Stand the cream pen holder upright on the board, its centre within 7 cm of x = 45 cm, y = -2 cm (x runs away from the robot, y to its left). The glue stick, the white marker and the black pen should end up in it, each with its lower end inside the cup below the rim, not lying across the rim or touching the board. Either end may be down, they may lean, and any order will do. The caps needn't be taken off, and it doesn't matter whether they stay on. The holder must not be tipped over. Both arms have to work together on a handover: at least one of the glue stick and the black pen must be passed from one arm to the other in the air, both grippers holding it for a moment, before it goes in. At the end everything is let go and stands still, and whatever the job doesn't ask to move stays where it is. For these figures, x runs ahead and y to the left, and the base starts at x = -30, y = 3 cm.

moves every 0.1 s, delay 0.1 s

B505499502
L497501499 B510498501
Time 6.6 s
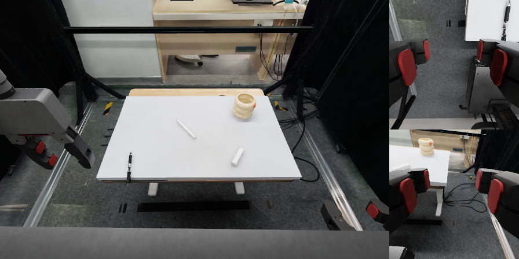C549 R609635294503534594600493500106e662599230 L392636333501600498600499497106e354572304 E500548

L497501499 B514496500
L498501500 B518495500
B519495500
B519495500
B519495500
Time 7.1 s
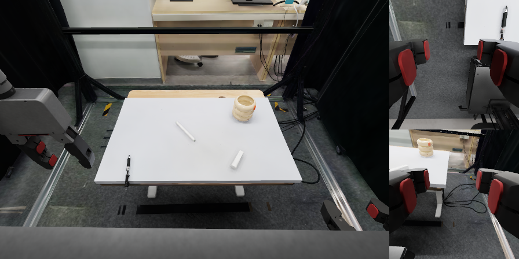C549 R612634296502534594600493501106e665599232 L395636332501600498600499498106e357572302 E500548

B519495500
B519494500
B520494500
B520494500
B520495500
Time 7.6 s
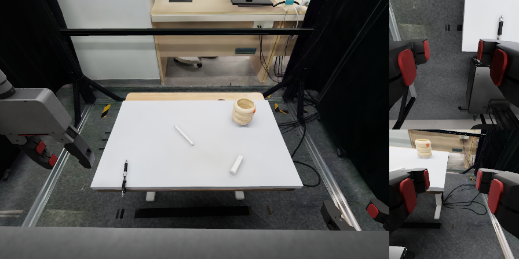C549 R613635296502534594600493500106e666599232 L396636335501600498600499497106e358572305 E500548

B519495500
B519495500
B519495500
B519494500
B520494500
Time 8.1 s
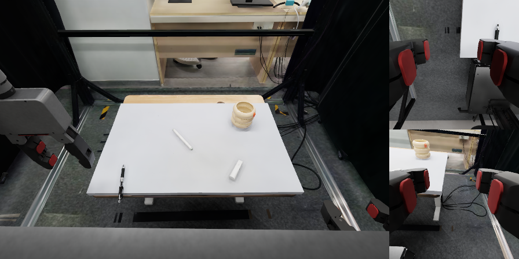C550 R609633294502534594600493501106e662597231 L392634331501600498600499498106e354570301 E500548

B520494500
B520495500
B519495500
B519495500
B519495500
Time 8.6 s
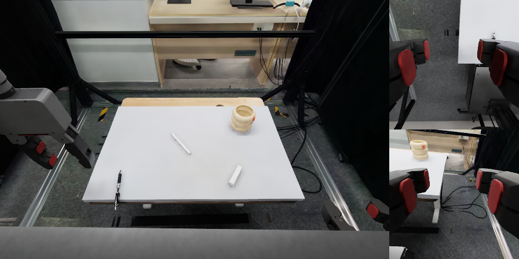C549 R613634296501534594600493501106e666599232 L395636331501600498600499499106e358571301 E500548

B519494500
B519494500
B520494500
B520495500
B520495500
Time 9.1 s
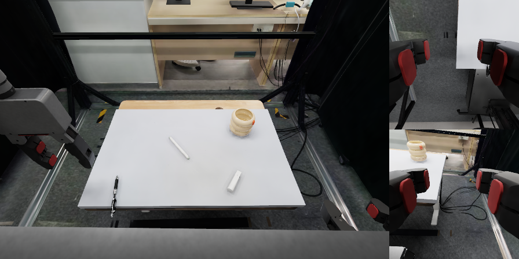C550 R613636294502534594600493500106e666601230 L396638331501600498600499498106e358574302 E500548

B519495500
B519495500
B519494500
B519494500
B520494500
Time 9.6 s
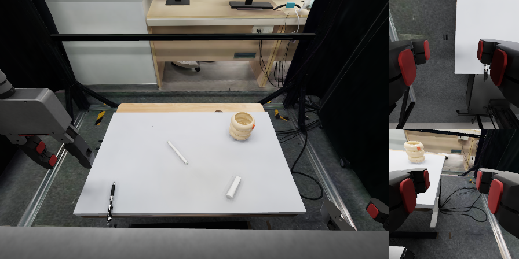C549 R611636296501534594600493501106e664601233 L394638332501600498600499498106e356573302 E500548

B520495500
B520495500
B519495500
B519495500
B519494500
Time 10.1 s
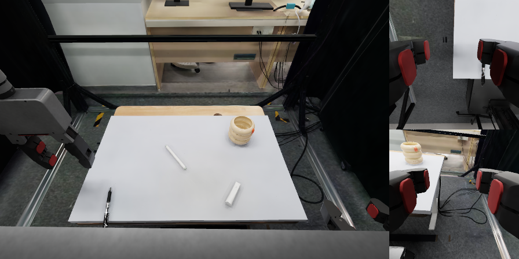C549 R612636295502534594600493500106e665600232 L395637333501600498600499498106e357573304 E500548

B519494500
B519494500
B520495500
B520495500
B520495500
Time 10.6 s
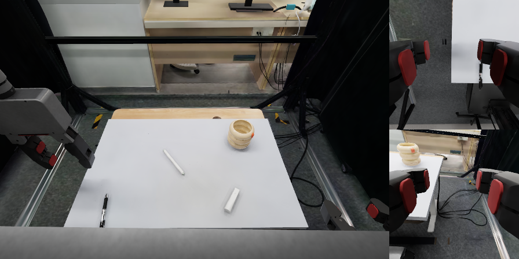C549 R615639290502534594600493500106e667603227 L398640328501600498600499498106e360576298 E500548

B519495500
B519494500
B519494500
B519494500
B520495500
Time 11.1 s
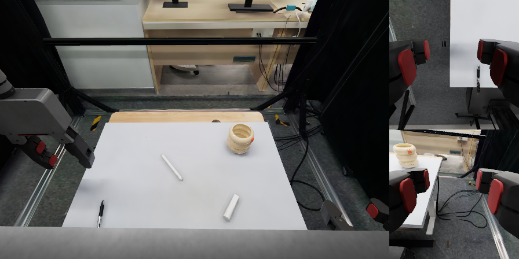C549 R615637294501534594600493501106e668601231 L397638331501600498600499498106e360574301 E500548

B520495500
B520495500
B519495500
B519494500
B519494500
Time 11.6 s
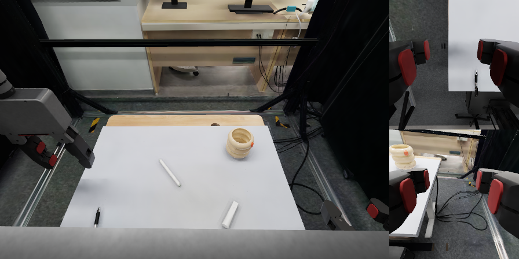C549 R610632300501534594600493502106e664596237 L393633335501600498600499499106e355569304 E500548

B519494500
B519494500
B519495500
B520495500
B515496500
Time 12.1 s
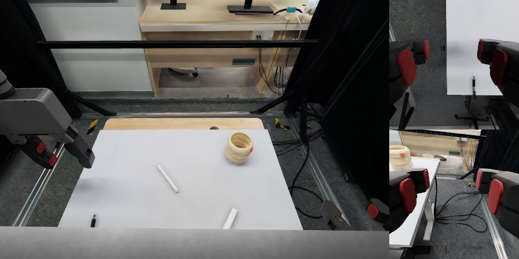C549 R611635294503534594600493499106e663599229 L395636334501600498600499497106e356572304 E500548

B510497500
B505498500
hold
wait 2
R496503505502496500500
R491505511504493499500
